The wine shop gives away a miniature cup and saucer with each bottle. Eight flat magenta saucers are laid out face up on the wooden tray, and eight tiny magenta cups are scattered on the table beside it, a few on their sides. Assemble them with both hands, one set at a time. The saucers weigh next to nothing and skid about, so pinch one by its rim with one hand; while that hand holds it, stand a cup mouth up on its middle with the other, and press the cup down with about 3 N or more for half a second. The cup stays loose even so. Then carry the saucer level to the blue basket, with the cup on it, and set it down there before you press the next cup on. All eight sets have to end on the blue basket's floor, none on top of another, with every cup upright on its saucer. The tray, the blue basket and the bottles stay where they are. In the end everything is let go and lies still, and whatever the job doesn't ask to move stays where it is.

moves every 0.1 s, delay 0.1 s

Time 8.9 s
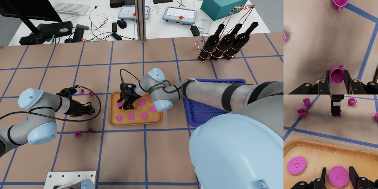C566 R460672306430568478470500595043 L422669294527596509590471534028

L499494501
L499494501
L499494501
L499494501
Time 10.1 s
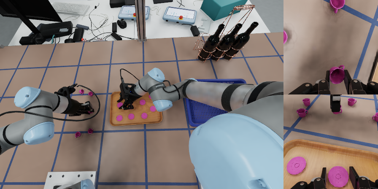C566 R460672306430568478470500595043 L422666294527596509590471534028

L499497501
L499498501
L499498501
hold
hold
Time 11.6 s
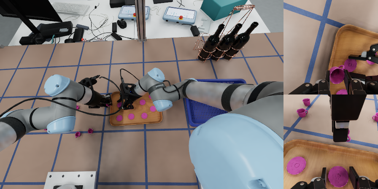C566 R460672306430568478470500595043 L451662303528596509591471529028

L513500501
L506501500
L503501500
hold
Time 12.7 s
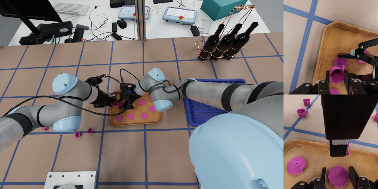C566 R460672306430568478470500595043 L456662304528596509591471529028

L508509502
L509509502
L509509502
R500498501500500500482 L509509503
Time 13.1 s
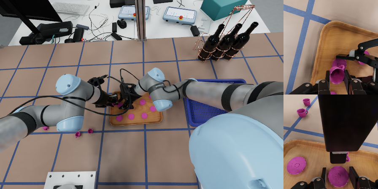C566 R460672306430568478470500595043 L458664304528596509591471529028

R500499501500500501482 L509508503
R501499501500500501482 L509508503
L508507502
R500500500500500500489 L507507502
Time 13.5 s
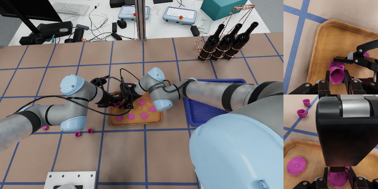C566 R460672306430568478470500595036 L460666305528596509591471529028

R500501499500500500491 L507506502
R500501499500500500491 L506506502
R500501499500500500491 L506505502
L505505501
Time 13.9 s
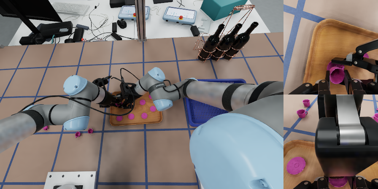C566 R460672306430567478470500595035 L461667306528596509591471529028

L505504501
L504503501
L503503501
L502503501
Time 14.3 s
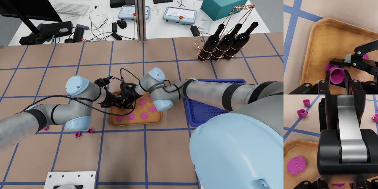C566 R460672306430567478470500595035 L462668306528596509591471529028

L502504501
L501504500
L501503500
L501503500
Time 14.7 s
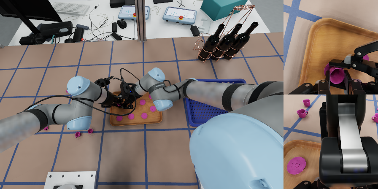C566 R460672306430567478470500595035 L463669306528596509591471529028

L501503500
L501504499
L500504499
L500504499
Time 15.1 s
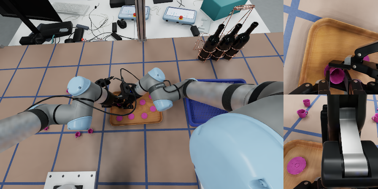C566 R460672306430567478470500595035 L463670306528596509591471529028

L500505499
L500504499
L500503499
L500502499
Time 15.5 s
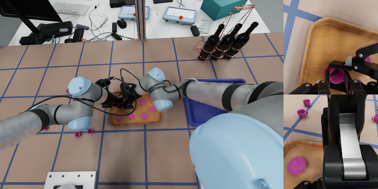C566 R460672306430567478470500595035 L463671306528596509591471529028

L500502498
L500502498
L500502498
L500502498
L500502498
L500502498
L500502498
L500502498
L500501498
L500501498
L500502498
L500499498
L500497498
L500497498
L500497498
L500497499500500500514
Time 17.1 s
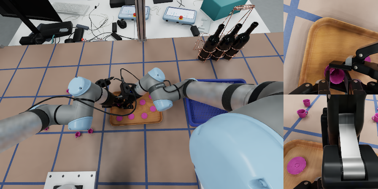C566 R460672306430567478470500595035 L463671306528596509591471529028

L500497500500500500506
L499494500500500500506
L498491500500500500506
L497490500
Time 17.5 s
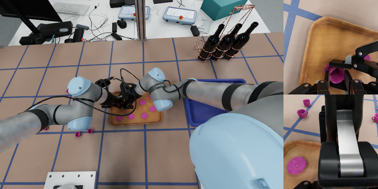C566 R460672306430567478470500595035 L463670306528596509591471529034

L495490499
L494490499
L493491499
L493493498
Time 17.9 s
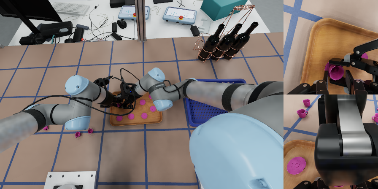C566 R460672306430567478470500595035 L462668306528596509591471529033

R500499500 L494494498500500500505
R500498500 L494495498500500499505
R500497500 L495495498500500499505
R500497500 L495496498500500499505
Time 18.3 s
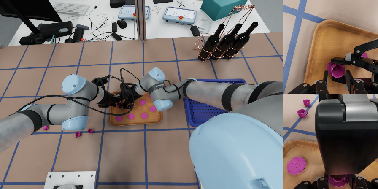C566 R460672306430567478470500595035 L460666305528596509591471529035

R500496500 L495496498
R500496500 L496497498
R500497500 L496497498
R500492500 L494495497
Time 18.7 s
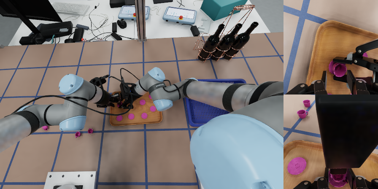C566 R460671306430567478470500595035 L459664305528596509591471529039

R500488500 L491492497
R500489500 L492493497
R500491500 L494495498
R500494500 L497498498
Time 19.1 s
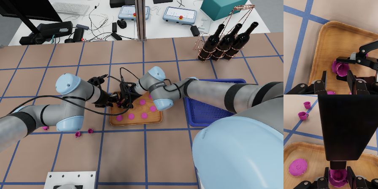C566 R460670306430567478470500595035 L458663305528596509591471529039

R500496500
R500498500
hold
hold
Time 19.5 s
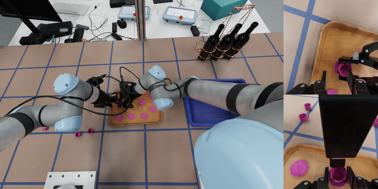C566 R460668306430567478470500595035 L457662304528596509591470529039

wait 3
L491501507500495501500
L467503522500483501500
L433505541499466501500
L398507558500450501500
L410506549500456501500
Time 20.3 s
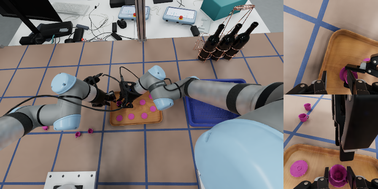C566 R460668306430567478470500595035 L453663307527596511589471536039

L394507550500450500500
L392506543500451500500
L403505535501457500500
L428504524501468500500
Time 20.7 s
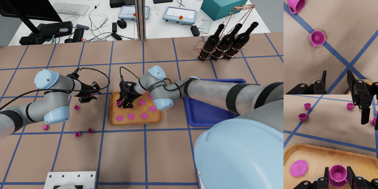C566 R460668306430567478470500595035 L426665321519596521564471572039

L454502514501480500500
L475501508500489500500
L487500504500495500500
L493500502
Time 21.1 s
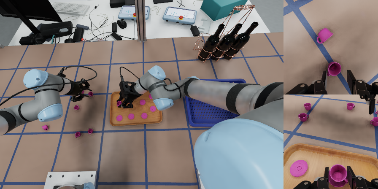C566 R460668306430567478470500595035 L412666325514596525547471583039

L496499501
L498499501
hold
hold
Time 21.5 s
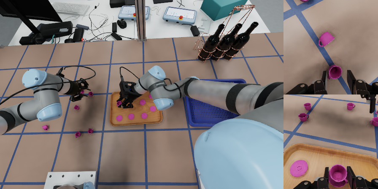C566 R460668306430567478470500595035 L411666325514596526546471584039

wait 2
R504498502
R516494508500500499490
R535487517501501498490
R559479526501501496490
R584471532502502495490
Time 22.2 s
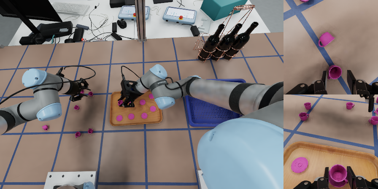C566 R464667308430568478470500595035 L411666325514596525546471584039

R606463532502502495490
R625456527502501495490
R601464518501501496490
R610460509501500497490
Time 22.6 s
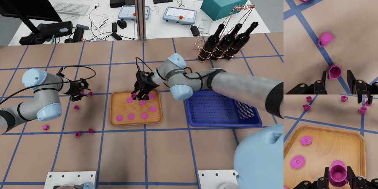C566 R487659316433571480471500596035 L411666325514596525546471584039

R616456497500500497490
R628449485
R602459484
R602456473499500500490
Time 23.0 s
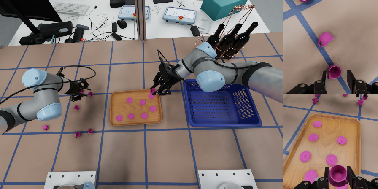C566 R511650317434573480471500596035 L411665325514596526546471584039

R598454462498499502490
R597450452498499503490
R592449443498499505490
R580451440499499506490
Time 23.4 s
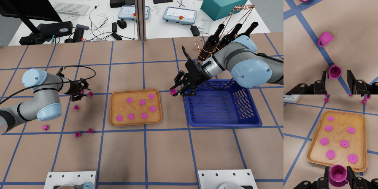C566 R539637309434572479471501596035 L411665325514596525546471584039

R564456443499499506490
R548464450500499505490
R533474462500499504490
R520483475
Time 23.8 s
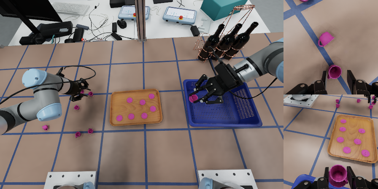C566 R556627296431569478470501595035 L411665325514596526546471584039

R511490485
R506495492
R503498496
R501499498
